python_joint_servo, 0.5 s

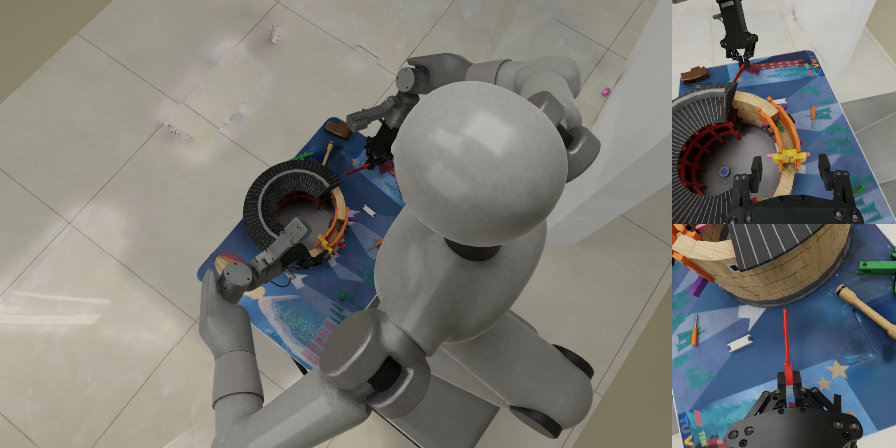R joints 20 47 -55 -58 25 0 57, 320 -238 67, -1 65 -76, 91 -31 -28, 7. L joints -28 48 66 -91 -18 -1 -53, 273 53 190, -15 -78 -61, -98 18 2, 61. Camera 14 285 1431, 19 -23 -95, -78 -63 0
right.servo_j([0.352, 0.825, -0.963, -1.010, 0.437, -0.006, 1.002])
right.gripper.move(0.007)
left.servo_j([-0.494, 0.831, 1.152, -1.580, -0.318, -0.026, -0.931])
left.gripper.move(0.061)

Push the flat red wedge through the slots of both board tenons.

right.servo_j([-0.041, 0.811, -0.813, -1.141, 0.943, 0.044, 0.990])
right.gripper.move(0.000)
left.gripper.move(0.060)
